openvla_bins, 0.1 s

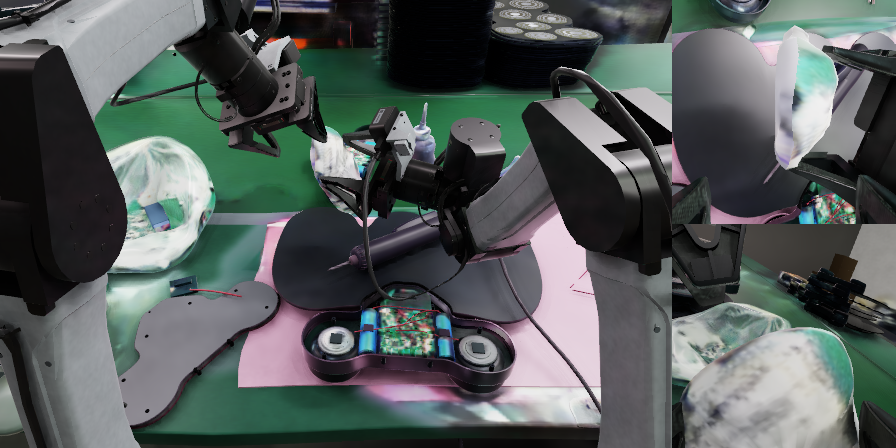R 6 -88 662, -91 -30 28, 40 -80 45, 78. L -51 -108 613, 44 42 79, 90 -19 -40, 67. Camera 541, -3 -76 -64

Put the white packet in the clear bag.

128 128 128 128 128 128 167 128 128 128 128 128 128 177
